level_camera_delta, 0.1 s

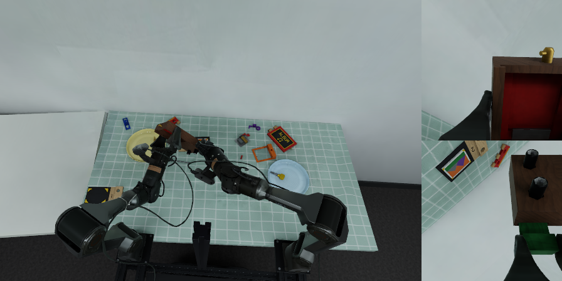R 4 754 449, -34 49 80, -72 -68 12, 30. L -124 729 482, 28 -18 94, 63 -71 -32, 86. Camera 1025, 2 85 53, 100 -3 0

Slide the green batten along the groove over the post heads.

R497501498499498501488 L505493497503503498488
